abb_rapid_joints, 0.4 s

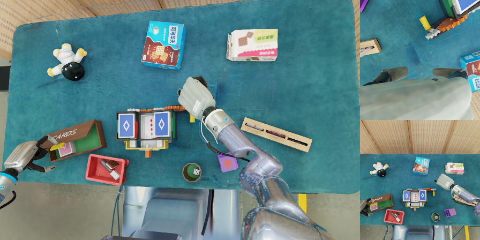R joints 79 -58 -18 -92 -73 46 -18, 481 -175 189, 15 -7 -99, 52 85 2, 43, tips -7 94 120, -20 138 141, -25 92 89, -46 87 89, -60 89 72. L joints 8 -55 -50 -122 11 24 69, 295 345 150, -4 -73 -69, 98 12 -18, 71, tips 31 86 126, 47 152 135, 43 85 81, 56 87 66, 71 88 55. Camera 342 -253 906, 10 19 -98, 1 -98 -19
T_ROB_R: MoveAbsJ [78.6,-58.1,-17.9,-91.9,-73.4,46.1,-17.9], vmax, fine, tool0;
T_ROB_R: g_MoveTo 43.2;
T_ROB_R: Set_thumb [-6.9,94.0,119.9];
T_ROB_R: Set_index [-19.7,137.7,140.5];
T_ROB_R: Set_middle [-25.0,91.5,89.2];
T_ROB_R: Set_ring [-45.7,87.1,88.7];
T_ROB_R: Set_little [-59.6,88.8,71.6];
T_ROB_L: MoveAbsJ [8.5,-55.1,-50.3,-122.0,10.6,23.7,69.4], vmax, fine, tool0;
T_ROB_L: g_MoveTo 71.2;
T_ROB_L: Set_thumb [31.1,85.9,125.8];
T_ROB_L: Set_index [46.8,151.8,134.8];
T_ROB_L: Set_middle [43.3,85.2,81.3];
T_ROB_L: Set_ring [55.8,87.1,66.1];
T_ROB_L: Set_little [71.4,87.6,55.4];

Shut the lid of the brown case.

T_ROB_R: g_MoveTo 41.3;
T_ROB_R: Set_thumb [-7.0,93.7,120.4];
T_ROB_R: Set_index [-19.7,137.9,140.5];
T_ROB_R: Set_middle [-25.0,91.5,89.1];
T_ROB_L: MoveAbsJ [10.6,-60.1,-45.8,-121.8,15.9,25.0,70.4], vmax, fine, tool0;
T_ROB_L: g_MoveTo 69.6;
T_ROB_L: Set_thumb [30.9,86.3,125.4];
T_ROB_L: Set_index [46.9,151.2,134.9];
